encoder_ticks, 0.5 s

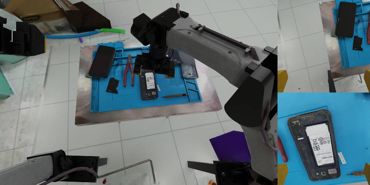R joints 43 138 126 -77 1 48, 350 15 69, 3 2 -100, -9 -100 -2, 94. L joints 12 78 98 -85 7 12, 274 349 307, 45 -2 -89, -3 -100 0, 94. Camera 51 62 566, 40 1 -92, 3 -100 0
2536,3616,3487,1177,2059,2594,94,2181,2930,3163,1086,2125,2188,94

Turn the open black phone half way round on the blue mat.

2540,3626,3499,1187,2053,2603,94,2181,2930,3163,1086,2125,2188,94
